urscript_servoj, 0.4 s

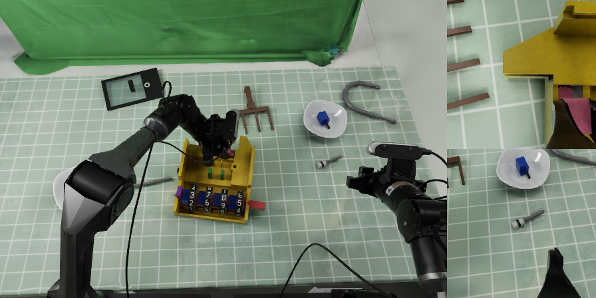R joints -7 55 -41 0 42 0, 262 -325 204, 63 -7 -77, -7 -100 4, 40. L joints -26 127 -99 -33 59 86, 383 -10 54, -6 -50 -87, -99 12 0, 20. Camera -1 -1 860, 44 0 -90, 0 -100 0
servoj([-0.1199, 0.9572, -0.7236, -0.0038, 0.7243, -0.0007]) # right
rq_move(154) # right
servoj([-0.4570, 2.2156, -1.7358, -0.5732, 1.0342, 1.5074]) # left
rq_move(203) # left

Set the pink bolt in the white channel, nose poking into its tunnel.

rq_move(153) # right
servoj([-0.4892, 2.2328, -1.7727, -0.5625, 1.0350, 1.4723]) # left
rq_move(255) # left
